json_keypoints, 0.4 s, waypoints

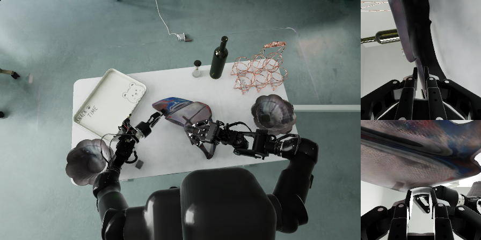R 362 -6 116, 42 74 -53, -89 46 -7, 27. L 478 121 76, 68 -71 -19, -3 23 -97, 14. Camera 74 49 1166, 31 -1 -95, -8 -100 -1
{"right": {"points": [311.7, -94.5, 179.2, 383.2, -16.6, 117.9, 341.7, 4.7, 114.4]}, "left": {"points": [396.7, 206.5, 98.2, 477.5, 125.1, 58.9, 478.5, 117.2, 92.2]}}

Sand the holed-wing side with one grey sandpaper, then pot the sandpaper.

{"right": {"points": [308.5, -95.7, 174.8, 375.6, -14.9, 115.9, 358.6, -4.6, 113.9]}, "left": {"points": [392.9, 206.1, 92.4, 471.9, 122.8, 56.2, 472.8, 117.6, 75.5]}}
